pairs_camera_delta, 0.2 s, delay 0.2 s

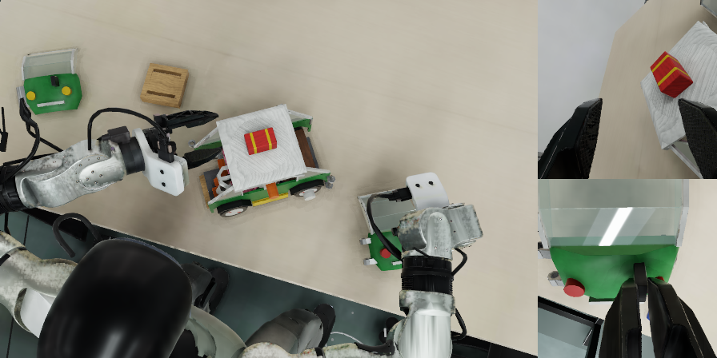R 241 97 849, -2 20 98, 98 -19 6, 8. L -81 -61 753, 90 -26 36, 1 81 58, 54. Camera 928, 0 -30 -95

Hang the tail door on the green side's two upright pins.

R: position x=+0 y=+0 z=+0 grip=-8 | L: position x=+36 y=+12 z=+0 rotation rx=-0.2 ry=+0.0 rz=+0.0 grip=+1
